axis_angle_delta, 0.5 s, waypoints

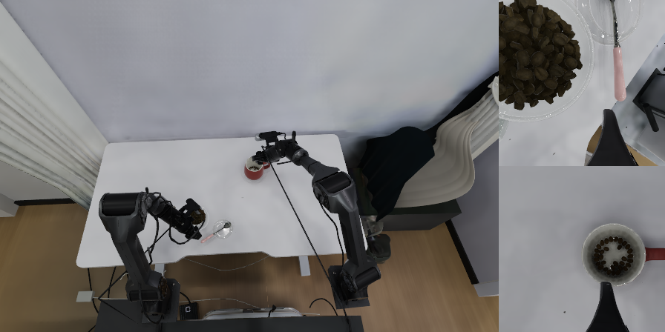R 501 -67 177, 35 31 -88, 26 -94 -23, 44. L 217 215 112, -15 -40 -90, -69 -61 39, 41. Camera -108 31 1160, 50 -3 -86, -6 -100 1

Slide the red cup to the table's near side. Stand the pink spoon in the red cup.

right position: 0.3 5.3 -5.5; rotation: -0.07 0.28 0.96 1.8; gripper: 3.7
left position: -1.3 -0.5 -2.8; rotation: 0.97 -0.02 -0.22 19.5; gripper: 3.4
